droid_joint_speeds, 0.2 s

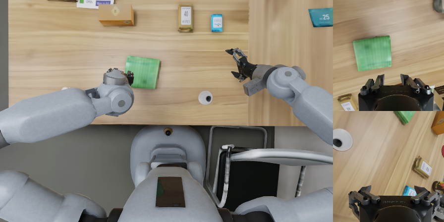R joints -137 -27 71 105 7 -1 -25, 502 -252 145, 41 36 -84, 75 39 54, 102. L joints 125 47 -77 -122 24 -17 62, 447 180 228, 36 10 -93, 17 97 17, 40. Camera 315 9 1061, -3 0 -100, 0 -100 0

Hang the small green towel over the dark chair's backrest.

[-0.15, -0.89, 0.01, -0.25, -0.13, 0.24, 0.11, 0.00, 0.00, 0.00, 0.00, 0.00, 0.00, 0.00, 0.00, 0.61]
